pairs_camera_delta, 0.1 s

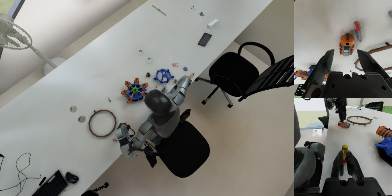R 50 92 1209, -77 62 15, -58 -78 26, 6. L -174 238 1167, -7 10 99, -94 34 -10, 58. Camera 1235, -1 -30 -95

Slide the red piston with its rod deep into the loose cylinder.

R: position x=+0 y=+0 z=+0 grip=-6 | L: position x=-3 y=+1 z=-1 rotation rx=+0.2 ry=-0.9 rz=-0.1 grip=+1
